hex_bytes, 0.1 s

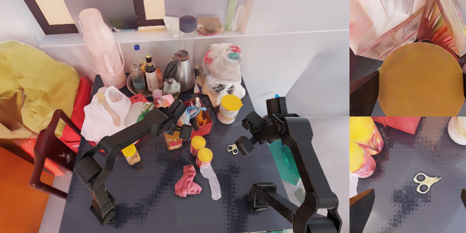R 271 672 357, -30 89 35, 77 1 64, 86. L -22 746 435, 14 91 40, 95 -1 -31, 69. Camera 877, -1 83 56, 100 2 0

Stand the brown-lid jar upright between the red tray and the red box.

80080080080080080000F7F1801819800800800AC5
